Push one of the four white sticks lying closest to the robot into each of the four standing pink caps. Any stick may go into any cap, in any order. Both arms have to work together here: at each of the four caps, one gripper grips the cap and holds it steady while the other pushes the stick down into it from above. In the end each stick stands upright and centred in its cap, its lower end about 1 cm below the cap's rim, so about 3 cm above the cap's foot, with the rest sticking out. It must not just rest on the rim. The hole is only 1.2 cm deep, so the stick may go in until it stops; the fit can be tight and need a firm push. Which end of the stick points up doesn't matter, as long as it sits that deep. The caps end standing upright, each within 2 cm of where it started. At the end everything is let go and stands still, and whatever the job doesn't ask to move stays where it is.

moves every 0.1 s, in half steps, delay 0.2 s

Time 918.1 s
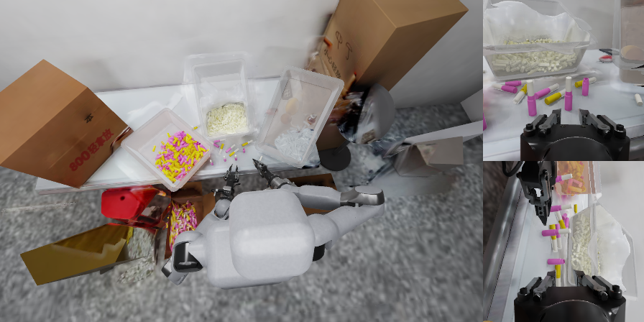C569 R512783357447535577494408538027e629715281 L484795356516530594599500483027e421763212

R524520492463576563500
R519522495465578563500
R520520501471580566500
R519524509479582567500
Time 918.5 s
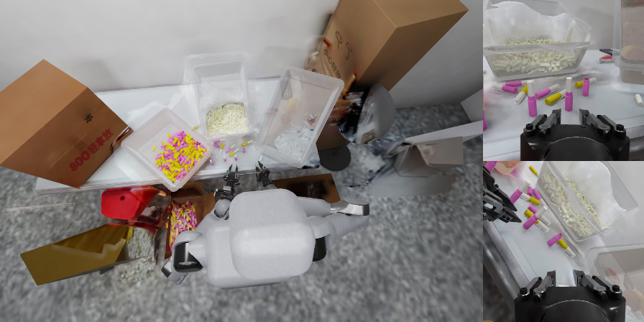C569 R518788356476541588556432547027e621735270 L484795356516530594599500483027e421763212

R522530516483584568500
R517530519492574562500
R515526523499564553500
R512522516503542533500e411544447
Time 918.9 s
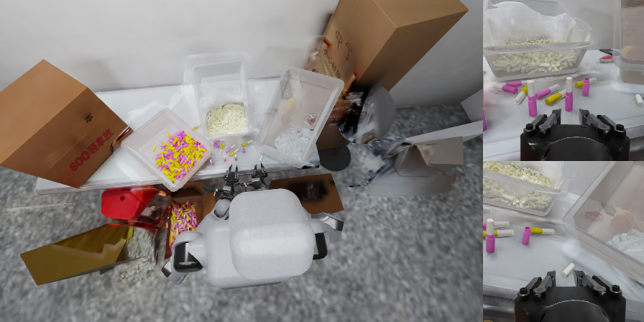C569 R521792358505549587597477507027e601758256 L484795356516530594599500483027e421763212

R508514511503526519500e435528449
R508512501500512510500
R504502503
R506500503
